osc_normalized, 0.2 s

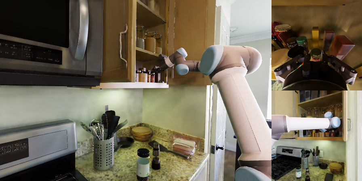R 799 -346 596, 88 1 -47, 0 -100 -1, 36. Camera 135 583 494, 68 -73 -4, -73 -68 2

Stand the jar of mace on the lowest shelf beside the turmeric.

[-0.075, 0.003, 0.002, 0.000, 0.000, 0.000, 0.99]
